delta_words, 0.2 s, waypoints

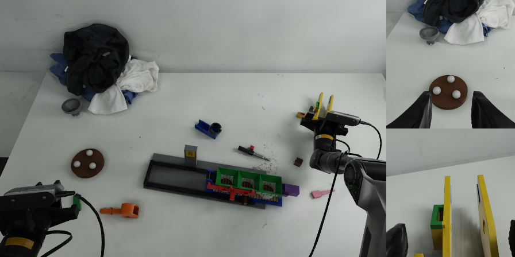R 445 726 572, 31 20 93, 95 1 -32, 71. L -293 519 214, -12 40 91, 99 4 12, 29. Camera 774, 0 82 57, 100 0 0

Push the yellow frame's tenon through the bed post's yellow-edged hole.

R right 2 up 5 away 3 tipaway 1 open 1 L right 0 tipaway 0 open 1
